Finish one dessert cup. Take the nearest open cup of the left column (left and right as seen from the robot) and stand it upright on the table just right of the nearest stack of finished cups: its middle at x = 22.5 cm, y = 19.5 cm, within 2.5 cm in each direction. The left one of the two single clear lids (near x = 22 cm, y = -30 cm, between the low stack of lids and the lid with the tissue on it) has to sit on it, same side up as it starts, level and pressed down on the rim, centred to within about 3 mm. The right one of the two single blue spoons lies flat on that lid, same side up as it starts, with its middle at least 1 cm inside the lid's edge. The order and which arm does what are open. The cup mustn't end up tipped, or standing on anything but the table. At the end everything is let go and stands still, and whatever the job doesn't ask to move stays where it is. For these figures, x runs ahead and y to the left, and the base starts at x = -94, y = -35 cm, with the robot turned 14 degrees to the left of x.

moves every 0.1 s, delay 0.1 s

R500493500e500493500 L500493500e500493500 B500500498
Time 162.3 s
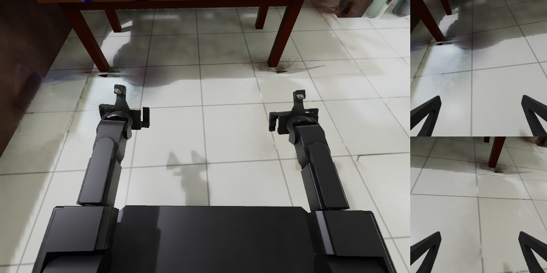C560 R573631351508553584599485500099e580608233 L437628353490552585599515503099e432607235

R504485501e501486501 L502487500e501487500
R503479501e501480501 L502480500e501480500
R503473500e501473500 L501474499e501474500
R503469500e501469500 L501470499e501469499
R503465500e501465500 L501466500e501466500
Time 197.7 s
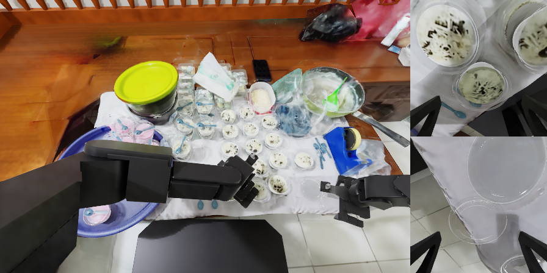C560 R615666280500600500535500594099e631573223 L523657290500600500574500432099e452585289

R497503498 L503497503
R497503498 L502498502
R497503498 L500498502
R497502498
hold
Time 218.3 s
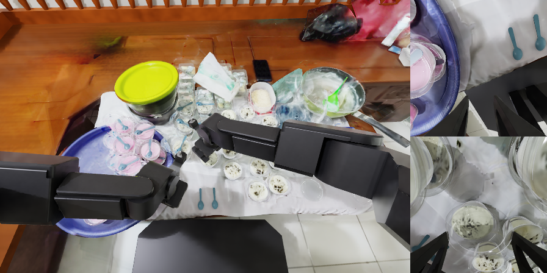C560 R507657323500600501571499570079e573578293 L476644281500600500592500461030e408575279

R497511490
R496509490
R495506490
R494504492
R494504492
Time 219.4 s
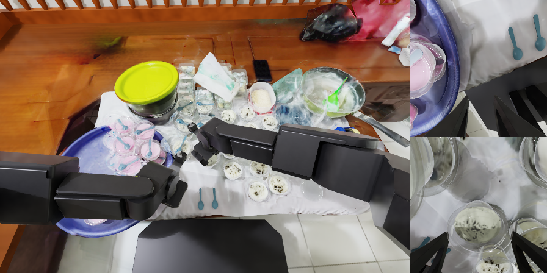C560 R506659321500600500571500570079e571580292 L476644281500600500592500461030e408575279

hold
R499501499
R498502498
R497503498
R498503499
R499503500
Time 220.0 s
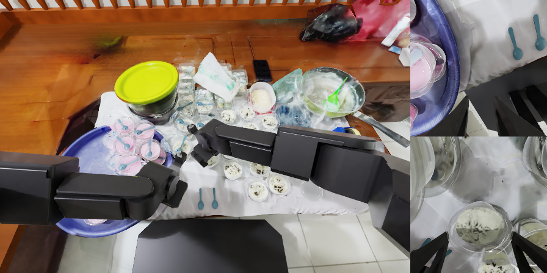C560 R506661320500600500572500570079e571580292 L476644281500600500592500461030e408575279

R500503501
hold
hold
hold
hold
R500500499500500500517
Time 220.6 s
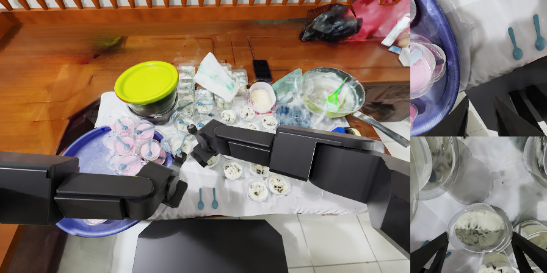C560 R506661321500600500572500570079e570580292 L476644281500600500592500461030e408575279

R500500499500500500517
R500500500500500500511
hold
hold
hold
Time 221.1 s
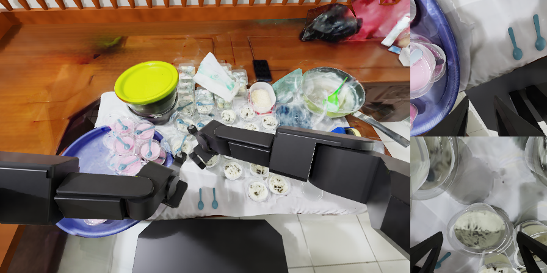C560 R506662320500600500572500570094e570581292 L476644281500600500592500461030e408575279

R500494504
R501490507
R501484508
R502479509
R502466506
R505457503
R507464503
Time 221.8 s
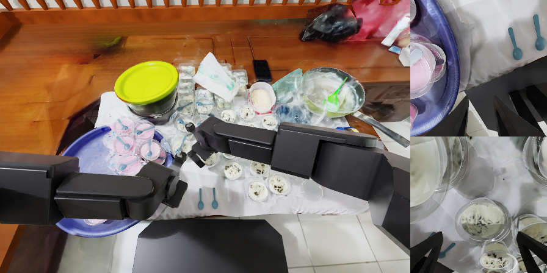C560 R505655319502600498571500570094e572579293 L476644281500600500592500461030e408575279

R516473499
R527479493e534483502
R535481491e539480501
R538484490 L507501501500497500500
R534486487 L514503502500495500500
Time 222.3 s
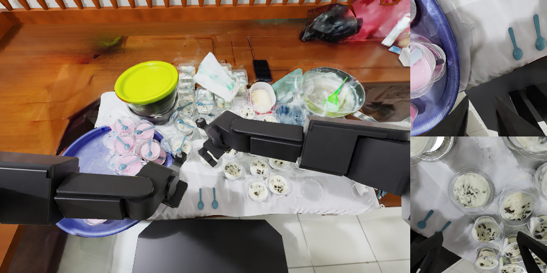C560 R516646316501600500572500570094e585573293 L476644281499600500593501462030e409576279

R534489484 L521503503500495499500
R537492484 L529506505500493500500
R537494481e536484489 L533508507500489500500
R537495480e534483489 L538509506500489499500
R538494483 L538509506500488500500
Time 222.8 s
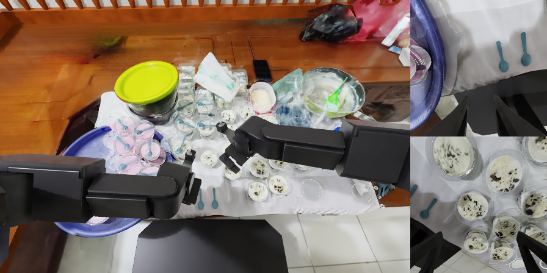C560 R532644309500600500571500570094e601569288 L487646283500600501597500476030e420582280

R537491489 L536510507500488501500
R538493487 L539510508500488500500e541522492
R524494490 L523507505500492500500e524515490
R525496487 L516511501499493500500
R529496486 L514512505500491501500
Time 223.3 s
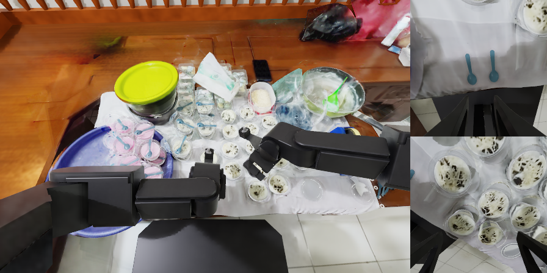C560 R547642305501600501571499570094e614563281 L503650285500600501600500492030e437592278

R539496483 L521513505499490501500
R529497489 L518507500499495500500
R519497489 L508511501
R517496489 L502514503
R522496487 L501517500e505511482
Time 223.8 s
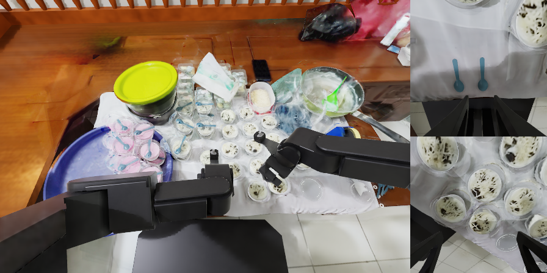C560 R558642301500600502571499571094e622559275 L508655286500600502600500501030e443596274

R523497489 L504513499e506510483
R516497490 L505511498
R510497491 L504507499
R509497492 L502506501
R509497492 L503506500
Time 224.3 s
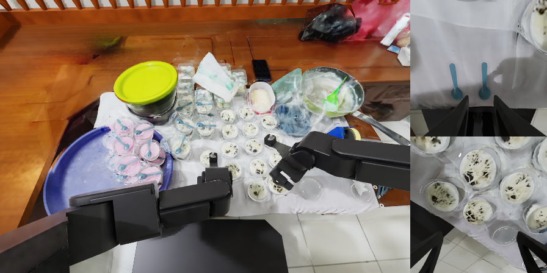C560 R565642299500600502571499570094e627556271 L508660287499600502600501502030e444599268

R510497492 L503507498
R510497492 L502508499e504506488
R510497492 L503508499e505507486
R508497492 L502506498
R505496493 L503502499
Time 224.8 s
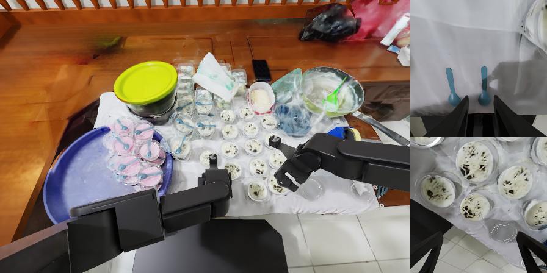C560 R568642298501600502571498570094e628554270 L508664286499600501600501502030e445602264

R503496494 L503499502
R503496495 L503499502
R503497495 L503499502
R503497495 L503499501
R503497497 L502499501
R501498497 L501499501
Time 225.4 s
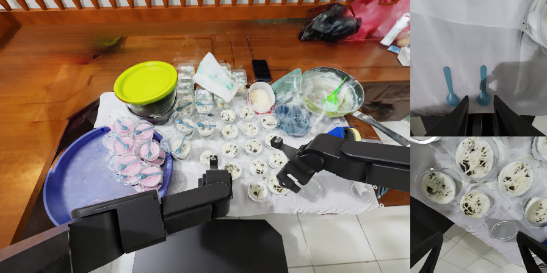C560 R569642297500600501571499570094e629553269 L509664286499600501600501502030e445602263

hold
hold
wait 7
L501501502
L502504503
L501504503
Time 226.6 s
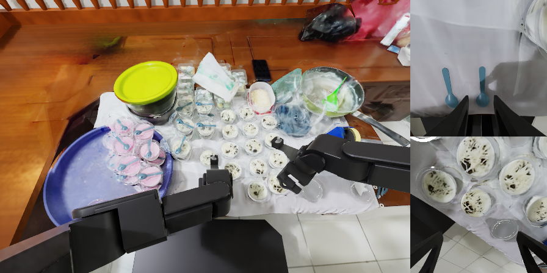C560 R569642296500600500571500570094e630553269 L509665287499600501600501502030e446602263

L500506500
L500507499
L500507497
L500507494e503504489
L499508494e502505488
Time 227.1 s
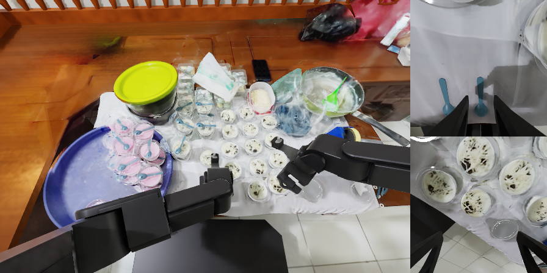C560 R569642296500600500571500570094e630553269 L510667289499600502600501502030e447602263

L499508493
L499506495
L500503496
L500503495
L500504495
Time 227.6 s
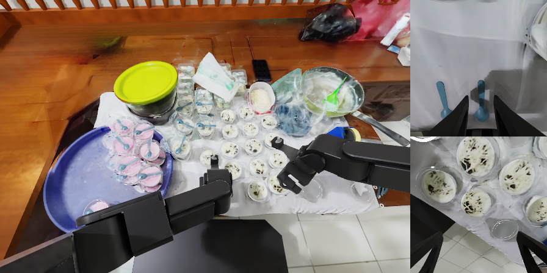C560 R569642296500600500571500570094e630553269 L510669289499600502600501502030e448604260

L500505494
L500504494
L500504494
L501504495
L500504495
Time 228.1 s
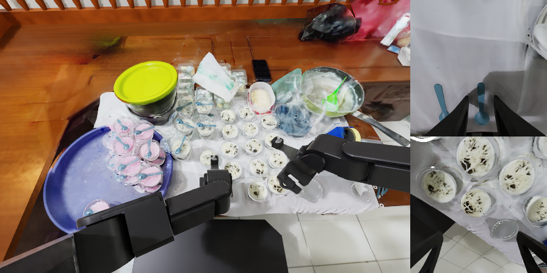C560 R569642296500600500571500570094e630553269 L510671289499600502600501502030e448604260

L500504494
L500505494
L500500500500500500500
hold
hold
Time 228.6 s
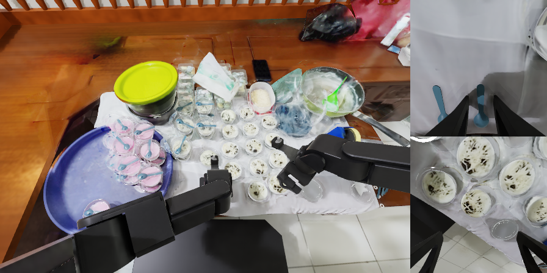C560 R569642296500600500571500570094e630553269 L510671289499600502600500503030e448604259

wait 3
L500500500500500500495
L500500500500500500495
L499500499500500500491
L498500499499500500491
L499499499499500500491
L500499499500500500492
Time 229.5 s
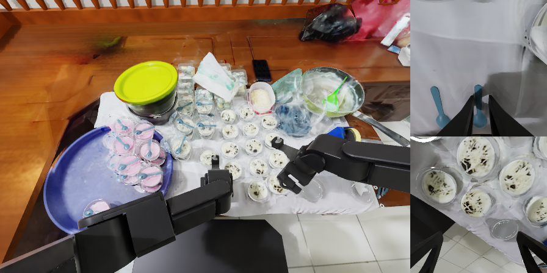C560 R569642296500600500571500570094e630553269 L511671289500600502600500502016e449604259

L500499499500500500493
L500499500500500500495
L500499500500500500495
L500499500500500500495
L500499500500500500495
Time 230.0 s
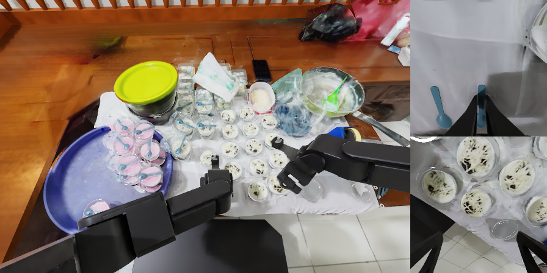C560 R569642296500600500571500570094e630553269 L510671289500600502600500502009e449604259

L500499500500500500506
hold
hold
hold
L500489501
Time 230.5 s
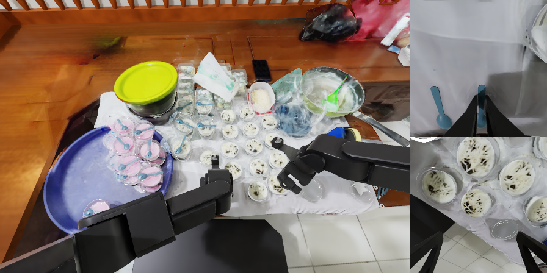C560 R569642296500600500571500570094e630553269 L510671289500600502600500502009e449604260

L500480502
L502463508
L502449514504502499500
L503454523504508498500
L502465526504513498500
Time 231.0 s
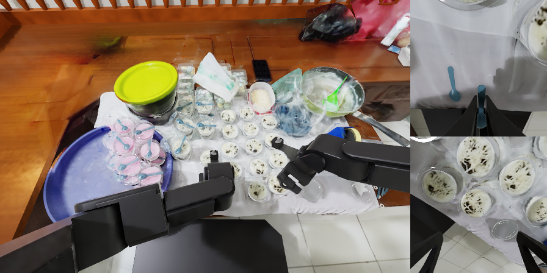C560 R569642296500600500571500570094e630553269 L510658289499600499600501503009e446600267

L496481530502515500500
L495491531501518500500
L493495534502517501500
L490496535501516501500e489472531
L489496537501516501500e490469533
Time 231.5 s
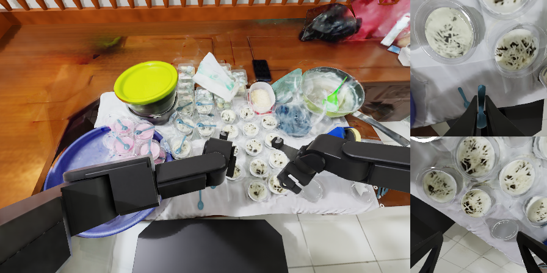C560 R569642296500600500571500570094e630553269 L511651302503600498596497473009e442591281

L487494543504518503500
L489498535502516502500
L490502528501514503500
L490502519501508503500
L492505517501504502500
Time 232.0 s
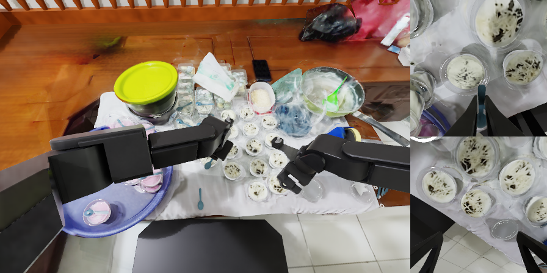C560 R569642296500600500571500570094e630553269 L509650317502600500584498446009e440580292

L495508512500503501500e503489509
L494509512501501502500e505489510
L495504513502503502500
L499504507
L500506504
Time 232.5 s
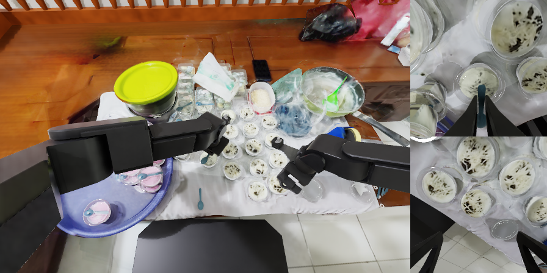C560 R569642296500600500571500570094e630553269 L506654322501600500582499443009e440577295

L501506503
L502507501
L502507500
L502504499
L502502498
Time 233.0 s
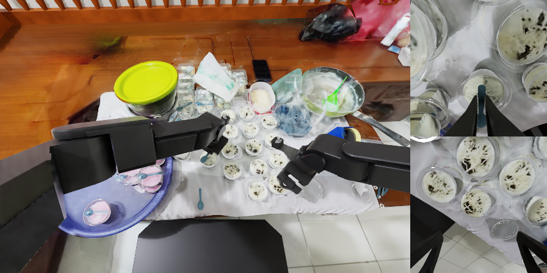C560 R569642296500600500571500570094e630553269 L506656324501600501582500443009e442577295

L502501498
L502501498
L502501497
L502500497
L502500498
L502500498
hold
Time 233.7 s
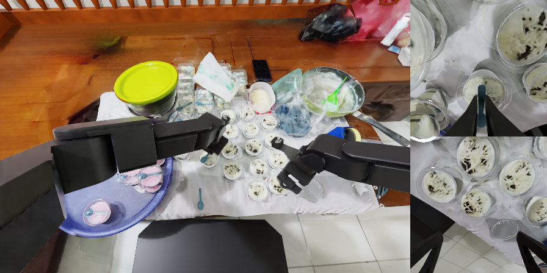C560 R569642296500600500571500570094e630553269 L506657324500600500582500442009e442577295

hold
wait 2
L500503499
L500506499
L500508498
L501506498
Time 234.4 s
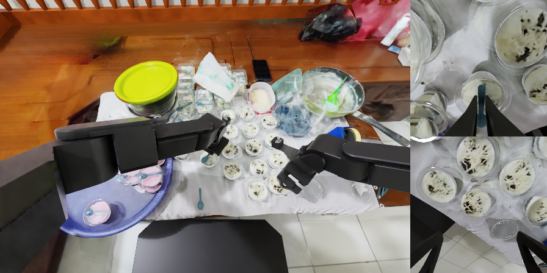C560 R569642296500600500571500570094e630553269 L507658324501600501581500442009e443577295

L500505498
L500506499
L499505499
L499503498
hold
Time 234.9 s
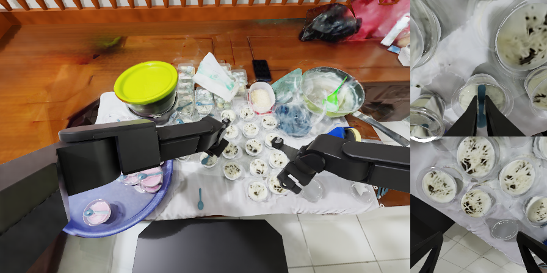C560 R569642296500600500571500570094e630553269 L507660324501600501581500442009e444578294

hold
L500501499500499500523
L500501499500499500523
L500500498500500500515
hold
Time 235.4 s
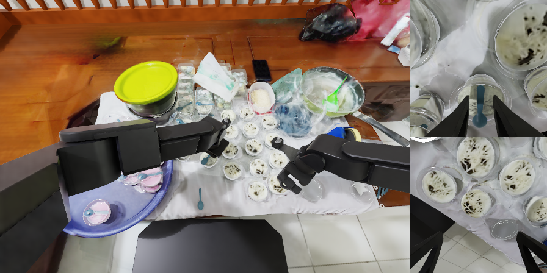C560 R569642296500600500571500570094e630553269 L507660324501600501581500442030e444578294

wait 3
L500495502
L500490505
L501482505
L502473506
L498462501
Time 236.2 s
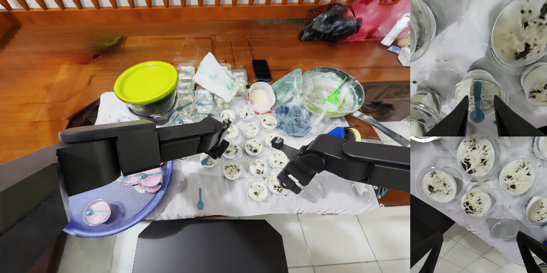C560 R569642296500600500571500570094e630553269 L507659321500600498582499442031e443578294

L494452498503501499500
L494460495503502498500
L497473494503502498500
L495482493503501499500
L494486494e490486507
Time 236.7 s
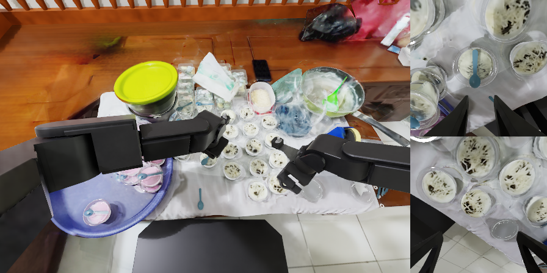C560 R569642296500600500571500570094e630553269 L505645316500600498582499443031e435575295

L494488496e492484509
L495488502502503501500
L497486506503501500500
L495489503
L495489502
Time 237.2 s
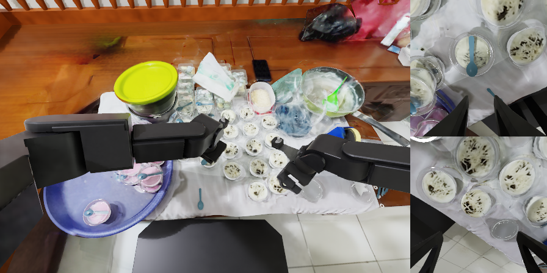C560 R569642296500600500571500570094e630553269 L503643312501600498582498443031e433572296

L495490502e495485508
L497491503e497484510
L497490507503502500500
L498491509
L497493508
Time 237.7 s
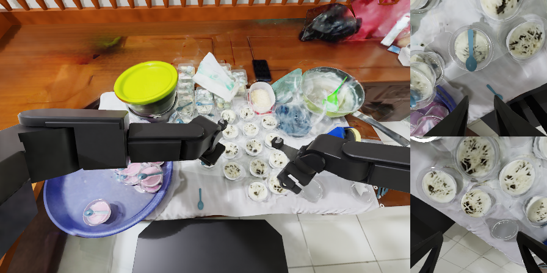C560 R569642296500600500571500570094e630553269 L502642310501600499582499442031e432570297

L498493508
L498493508
L499494506
L499496504
L500498501
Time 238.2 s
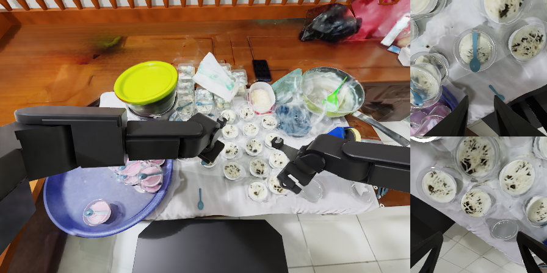C560 R569642296500600500571500570094e630553269 L501641311501600500582499442031e431568298

hold
hold
hold
hold
hold
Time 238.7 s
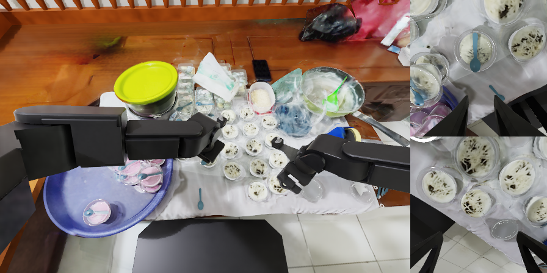C560 R569642296500600500571500570094e630553269 L501641311501600500582499442031e431568298

hold
hold
hold
hold
hold
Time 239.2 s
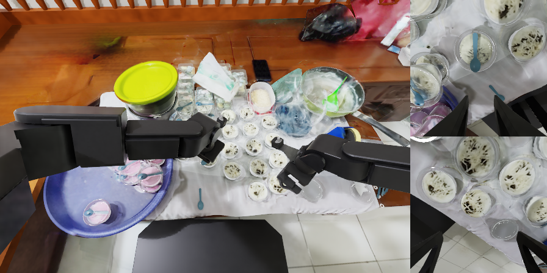C560 R569642296500600500571500570094e630553269 L501641312501600500582499442031e431568298

hold
hold
hold
hold
hold
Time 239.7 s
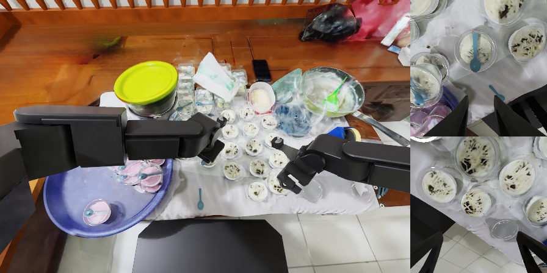C560 R569642296500600500571500570094e630553269 L501641312501600500582499442031e431568298

done
